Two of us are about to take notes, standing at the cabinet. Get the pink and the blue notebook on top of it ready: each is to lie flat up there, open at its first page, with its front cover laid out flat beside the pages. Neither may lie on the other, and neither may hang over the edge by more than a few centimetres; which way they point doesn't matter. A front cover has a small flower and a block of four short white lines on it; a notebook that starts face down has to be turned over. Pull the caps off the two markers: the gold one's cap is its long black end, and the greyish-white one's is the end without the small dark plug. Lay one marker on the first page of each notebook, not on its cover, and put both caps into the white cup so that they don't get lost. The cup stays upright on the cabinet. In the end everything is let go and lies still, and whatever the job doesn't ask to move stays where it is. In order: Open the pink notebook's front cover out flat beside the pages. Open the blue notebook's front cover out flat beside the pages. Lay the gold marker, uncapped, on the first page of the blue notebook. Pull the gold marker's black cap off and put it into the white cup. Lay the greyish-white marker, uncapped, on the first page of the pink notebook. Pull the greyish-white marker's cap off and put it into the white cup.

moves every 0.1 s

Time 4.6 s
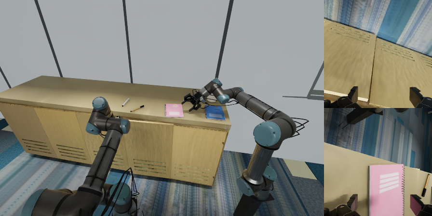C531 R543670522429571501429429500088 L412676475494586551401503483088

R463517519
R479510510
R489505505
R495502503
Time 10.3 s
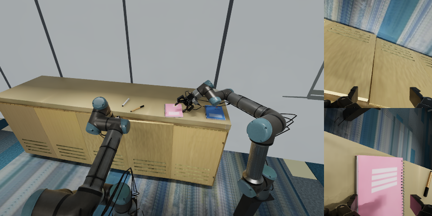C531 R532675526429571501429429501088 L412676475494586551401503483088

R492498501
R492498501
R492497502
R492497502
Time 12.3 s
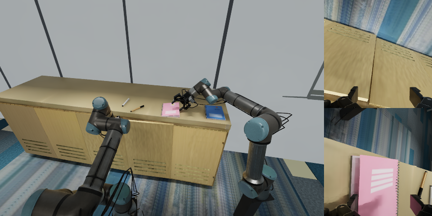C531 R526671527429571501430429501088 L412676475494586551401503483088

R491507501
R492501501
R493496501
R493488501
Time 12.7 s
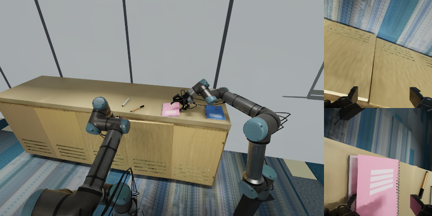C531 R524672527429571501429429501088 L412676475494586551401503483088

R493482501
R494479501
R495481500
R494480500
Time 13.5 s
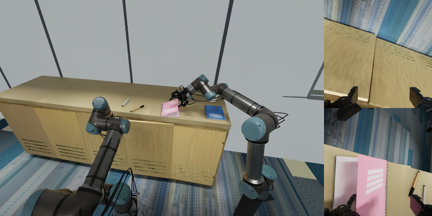C531 R521663527429571501429429501088 L412676475494586551401503483088

R496490501
R497494501
R498497501
hold
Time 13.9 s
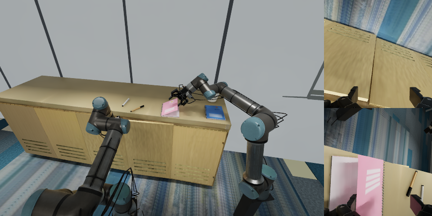C531 R520661527429571501429429501088 L412676475494586551401503483088

hold
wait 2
R497496501500501500500
R493491502500502500500
R490486503500503500500
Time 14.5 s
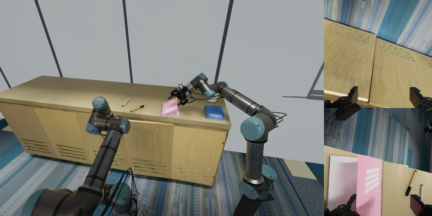C531 R519661527429571501429429502088 L412676475494586551401503483088

R488483503500504500500
R486481503500505500500
R486481503500505500500
R488484503500504500500
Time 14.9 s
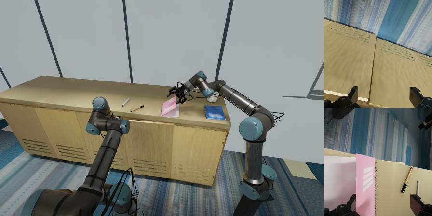C531 R516656528429571504430429504088 L412676475494586551401503483088

R486485503
R485486502500502501500
R483486502
R481485502501500502500
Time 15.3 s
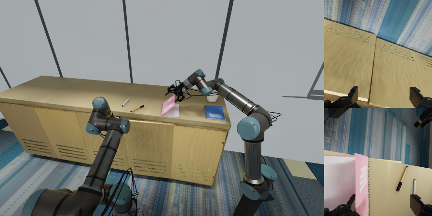C531 R512653528429570505430429506088 L412676475494586551401503483088

R481485502
R480485502501500503500
R483487501
R482489501
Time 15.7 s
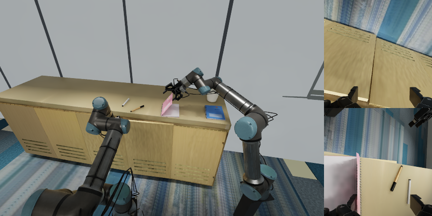C531 R508649529428569506431428505088 L412676475494586551401503483088

R481490501500500503500
R479491501500500503500
R478491502500500504500
R477491502500500504500
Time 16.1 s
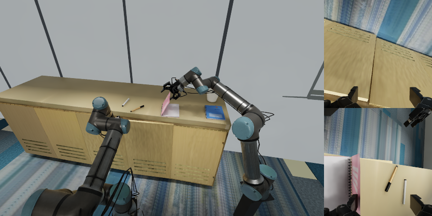C531 R504647529426567506433426505088 L412676475494586551401503483088

R476491502500500504500
R478492501500500504500
R477494501500500504500
R477497501500500504500
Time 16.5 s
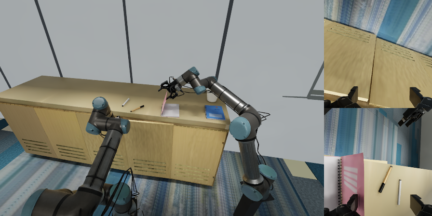C531 R498645530424565506435424505088 L412676475494586551401503483088

R476498502501500504500
R476499502501500504500
R475500502501500504500
R475500502500500504500
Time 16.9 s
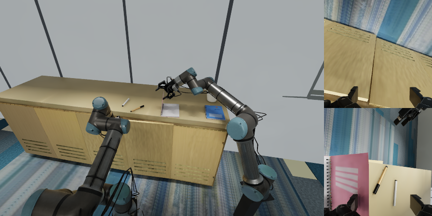C531 R492645530422562506438422505088 L412676475494586551401503483088

R478500502500500503500
R479503501
R479505501500500502500
R479508501
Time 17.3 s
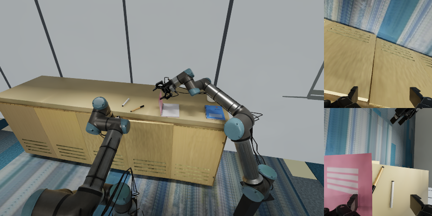C531 R487646530421561506440420505088 L412676475494586551401503483088

R478509502500500502500
R478510502
R478510502
R481509502
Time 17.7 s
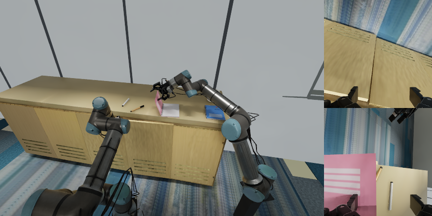C531 R481648531420560506441420505088 L412676475494586551401503483088

R482511502
R483513501
R484516501
R484517501
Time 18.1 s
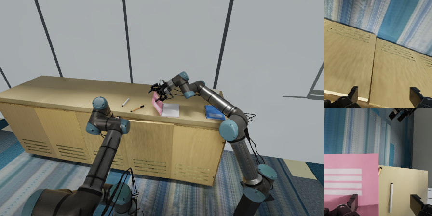C531 R478651531420559506441420505088 L412676475494586551401503483088

R484518502
R483519502500500499500
R483519502
R487514501
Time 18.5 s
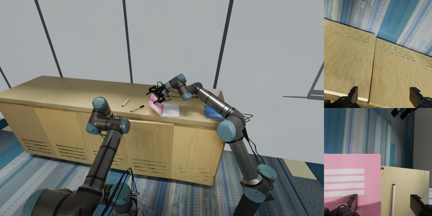C531 R473655531420560506440420505088 L412676475494586551401503483088

R489515501
R491517501
R491519501500500499500
R491522501
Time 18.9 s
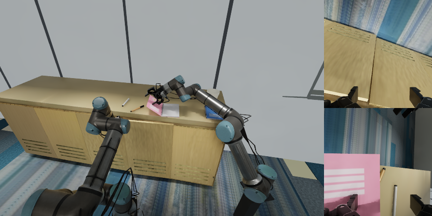C531 R471659532420560506440420505088 L412676475494586551401503483088

R491524501
R491525501500500498500
R492523501
R492523501
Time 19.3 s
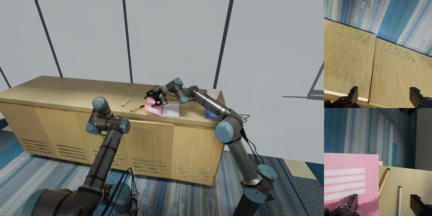C531 R469664532421561506439421505088 L412676475494586551401503483088

R493522501
R495518500
R496517500
R497516500
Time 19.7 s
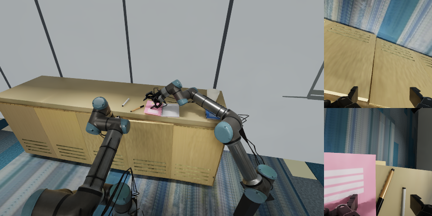C531 R467668532421562506439421505088 L412676475494586551401503483088

R498514500
R499511500
R499508500
R500506500
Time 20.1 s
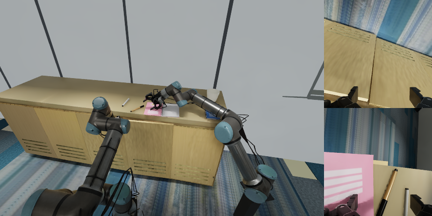C531 R467671532422562506439421505088 L412676475494586551401503483088

R500503500
R502497500
R504490500
R506484500
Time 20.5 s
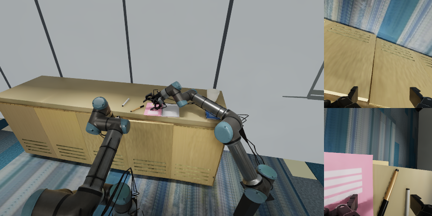C531 R467672532422562506438421505088 L412676475494586551401503483088

R508478500
R509474500
R508478499
R506483499
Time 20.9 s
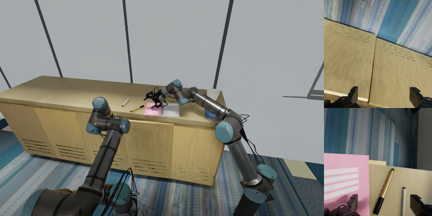C531 R469667532422562506438421505088 L412676475494586551401503483088

R504488500
R503492500
R502495500
R502496500
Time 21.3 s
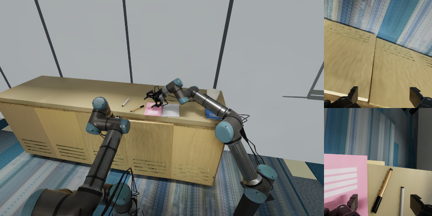C531 R469665532422562506438421505088 L412676475494586551401503483088

R502497500
R501497500
R501497500
R501498500
R501498500
R501498500
R501498500
R501498500
R501498500
R501498500
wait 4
R506500505
R523498516501500498500
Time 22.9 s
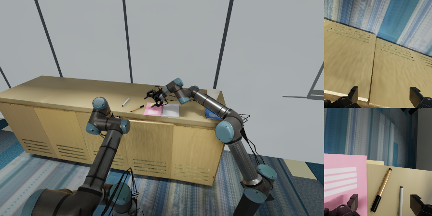C531 R470664532421562506439421505088 L412676475494586551401503483088

R551494533502501496500
R585491550502501493500
R622489563502502490500
R605491551502501492500
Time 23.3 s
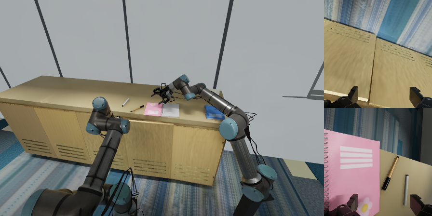C531 R487662543425565508435424504088 L412676475494586551401503483088

R630490552501501491500
R598493536501501493500
R628493535500501492500
R599495524500501494500
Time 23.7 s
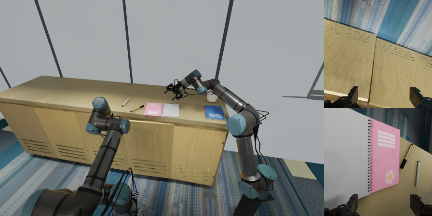C531 R515660554429570510430429504088 L412676475494586551401503483088

R632495521499501493500
R602496513499501495500
R633497506499501495500
R603499501499501496500
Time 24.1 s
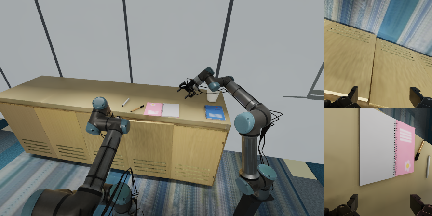C531 R543659558433573510427432505088 L412676475494586551401503483088

R630501490498501496500
R647503475497501497500
R621504476498501498500
R629507462497501499500
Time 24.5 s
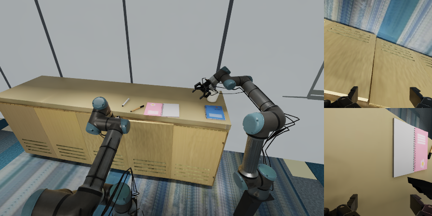C531 R575659555435576509425435506088 L412676475494586551401503483088

R625511449497502501500
R597510456498502501500
R594513446498502503500
R585515441499503504500
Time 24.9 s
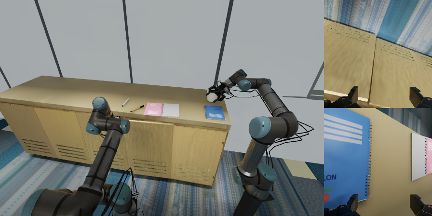C531 R601661544435575509425434509088 L412676475494586551401503483088

R578518437499503505500
R567519438500503506500
R552518446500503506500
R536515459500503505500
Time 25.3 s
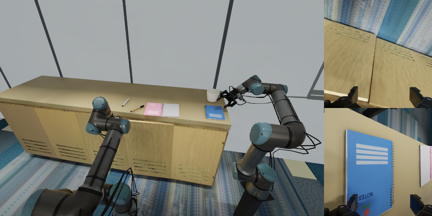C531 R618665529432572510428431511088 L412676475494586551401503483088

R522510473500502503500
R512506484
R506503492
R502502496
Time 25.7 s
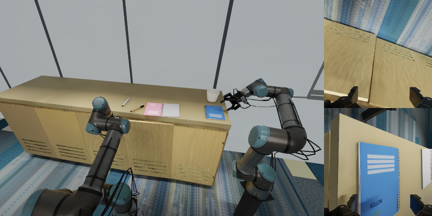C531 R622667524431571511430430511088 L412676475494586551401503483088

R501501499
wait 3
R496507500
R487519501500499500500
R483525501
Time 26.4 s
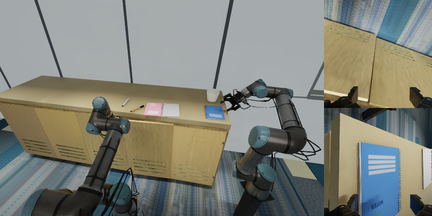C531 R622668524430571511430430512088 L412676475494586551401503483088

R484521500
R488515500
R493509500
R496504500
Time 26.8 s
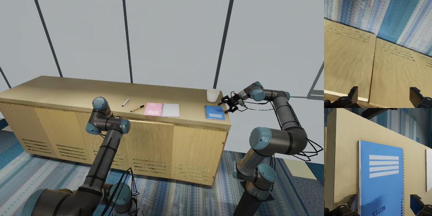C531 R619673524430571511430430511088 L412676475494586551401503483088

R498502500
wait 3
R499501500
R499502500
R500503500
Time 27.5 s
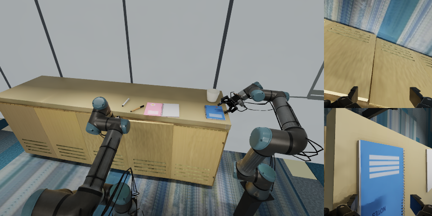C531 R618674524430571511430430511088 L412676475494586551401503483088

R500504500
R500504500
R500504500
R500504500
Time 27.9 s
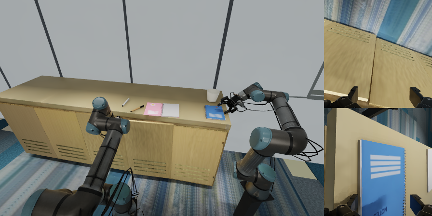C531 R618675524430571511430430511088 L412676475494586551401503483088

R500503500
hold
hold
hold
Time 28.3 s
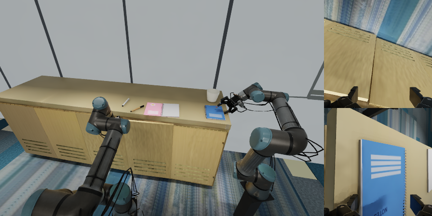C531 R618675524430571511430429511088 L412676475494586551401503483088

hold
R499499500
R499498500
R497498500
R495498500
R494498501
R493498502
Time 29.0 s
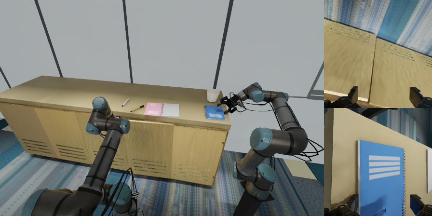C531 R617675524430571511430429511088 L412676475494586551401503483088

R493498502
R493498502
R493498502
R493498502
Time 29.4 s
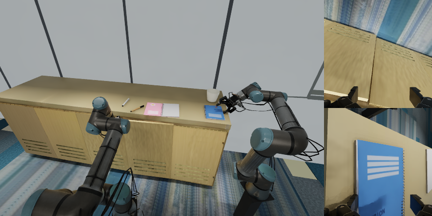C531 R615674525430571511430430511088 L412676475494586551401503483088

R493498502
R492498502
R492498502
R492498502
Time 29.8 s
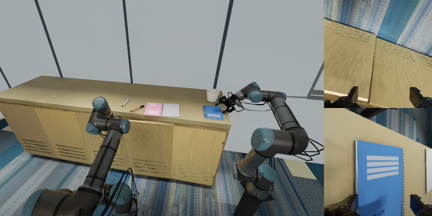C531 R613674525430571511430430511088 L412676475494586551401503483088

R493498502
R493498502
R492497502
R491496502
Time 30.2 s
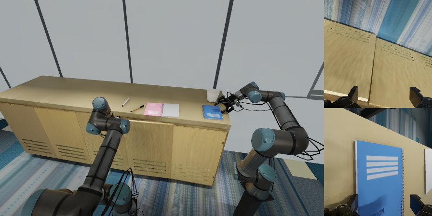C531 R612674525430571511430430511088 L412676475494586551401503483088

R492494502
R493493502
R494491502
R495490501
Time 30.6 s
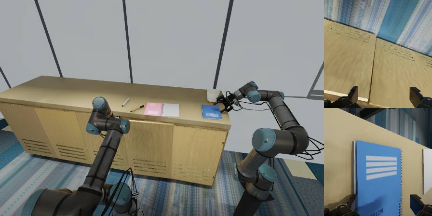C531 R610673525430571511430430511088 L412676475494586551401503483088

R496489501
R496488501
R497491501
R498493501
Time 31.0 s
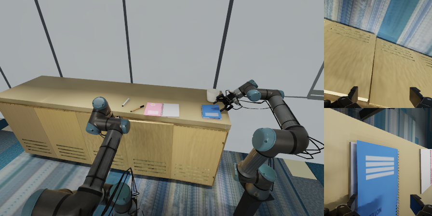C531 R609670526430571511430430511088 L412676475494586551401503483088

R499499501
R500504500
R498507501
R495510501
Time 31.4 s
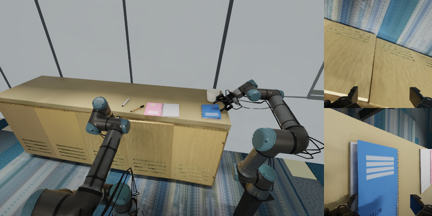C531 R608670526430571511430430511088 L412676475494586551401503483088

R493509501
R491507501
R492501501
R493495501
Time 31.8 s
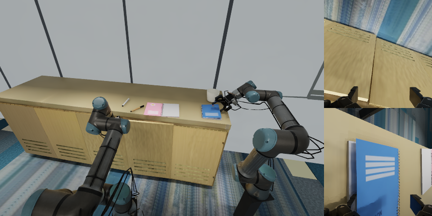C531 R607672526430571511430430511088 L412676475494586551401503483088

R494489501
R494483502
R494479502
R495481501
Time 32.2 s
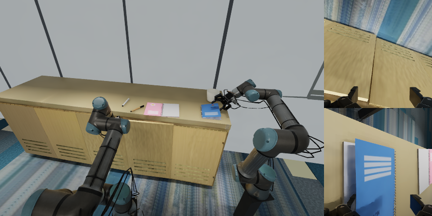C531 R605669526430571511430429511088 L412676475494586551401503483088

R495481501
R494480501
R493479502
R493480502
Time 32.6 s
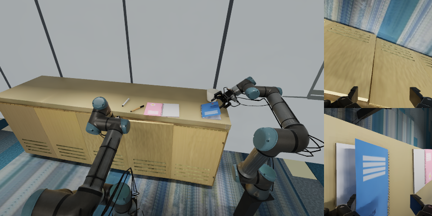C531 R604664526430571511430429511088 L412676475494586551401503483088

R495485501
R497490501
R498495501
R499497501
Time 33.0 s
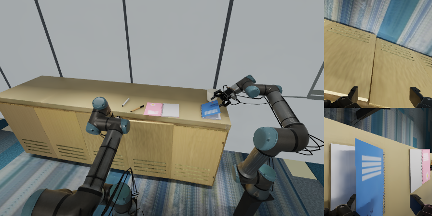C531 R603661527430571511430429511088 L412676475494586551401503483088

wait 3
R497495501
R493490501
R490486502
R487483502
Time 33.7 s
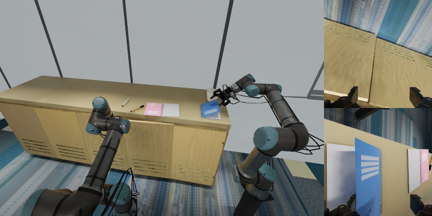C531 R601660527430571511430429511088 L412676475494586551401503483088

R486482502
R485481502
R488484502
R487485502
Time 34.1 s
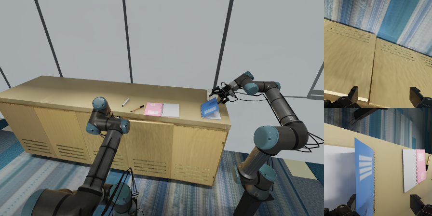C531 R598655527430571511430430511088 L412676475494586551401503483088

R485486503
R483486503
R481486503
R480486503
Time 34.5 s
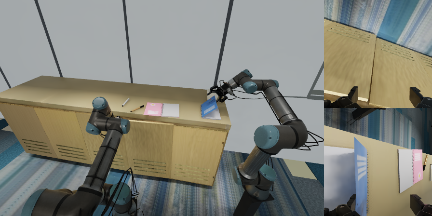C531 R594652528430571511430430511088 L412676475494586551401503483088

R480486503
R483488503
R482490503
R481491503
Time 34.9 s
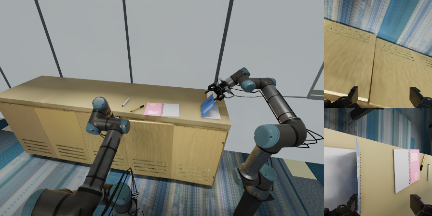C531 R589649528430571511430430511088 L412676475494586551401503483088

R479492504
R478493504
R477493504
R477493504
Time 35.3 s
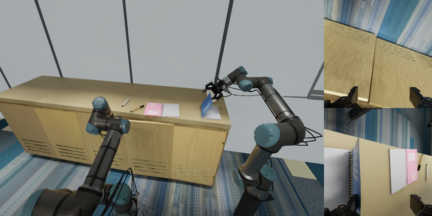C531 R585647529430571511430430511088 L412676475494586551401503483088

R477493504
R477495504
R477497504
R476499504
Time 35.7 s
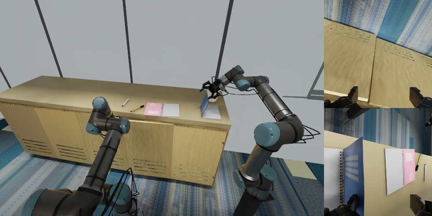C531 R579646530430571511430430511088 L412676475494586551401503483088

R476501504
R475502504
R475502504
R477502504
